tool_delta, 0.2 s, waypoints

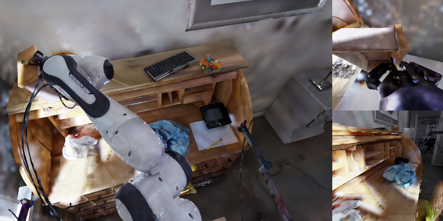R -511 496 588, -94 18 28, -22 -97 -14, 18. Camera 1334, 0 80 60, 100 -1 0

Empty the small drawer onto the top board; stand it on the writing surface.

R536491450511509483482
